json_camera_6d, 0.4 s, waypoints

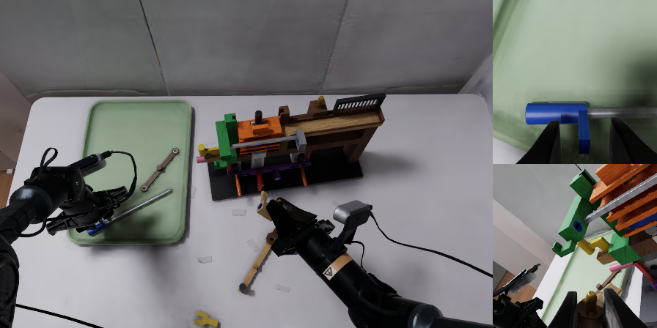R 54 73 674, -62 -64 45, 62 -6 78, 14. L -316 119 847, -3 40 92, 86 -45 23, 29. Camera 864, 0 -41 -91
{"right": {"position": [0.054, 0.073, 0.674], "rotation": [0.473, -0.763, -0.440, 0.624, -0.062, 0.779], "gripper": 0.014}, "left": {"position": [-0.316, 0.119, 0.847], "rotation": [-0.504, -0.798, 0.330, 0.863, -0.452, 0.226], "gripper": 0.029}}

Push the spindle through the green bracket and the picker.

{"right": {"position": [0.054, 0.073, 0.674], "rotation": [0.473, -0.763, -0.440, 0.624, -0.062, 0.779], "gripper": 0.000}, "left": {"position": [-0.316, 0.123, 0.849], "rotation": [-0.507, -0.793, 0.339, 0.862, -0.453, 0.229], "gripper": 0.029}}
